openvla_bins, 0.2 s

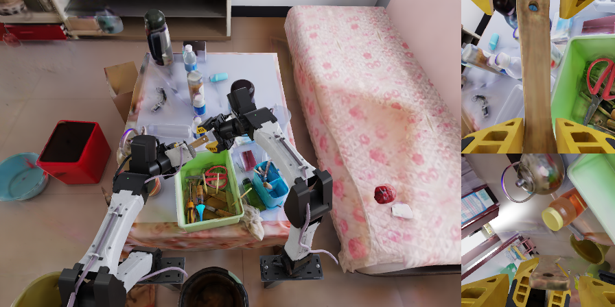R -85 -50 835, -80 23 55, 47 82 34, 49. L -167 -2 839, 39 -31 86, 45 88 12, 22. Camera 998, 2 -54 -84

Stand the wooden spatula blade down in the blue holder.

127 128 128 129 129 127 137 128 128 128 128 128 128 0
